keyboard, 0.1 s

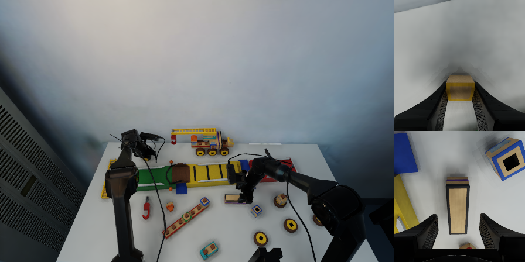R 173 806 403, -25 97 -2, -2 -2 -100, 53. L -279 852 643, 6 97 24, 97 0 -24, 31. Camera 872, -1 72 70, 100 1 0

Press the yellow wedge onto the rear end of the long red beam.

L> r1 x31
